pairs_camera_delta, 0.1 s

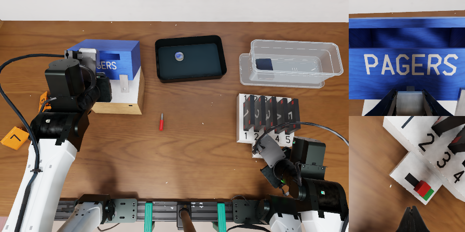R 296 134 682, 2 -10 99, 77 -63 -8, 0. L -209 -111 615, 2 -55 84, 100 3 0, 22. Camera 786, 0 -32 -95

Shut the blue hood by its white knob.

R: position x=+0 y=+0 z=+0 | L: position x=-2 y=+28 z=+23 rotation rx=+0.3 ry=+0.0 rz=+0.0 grip=-5
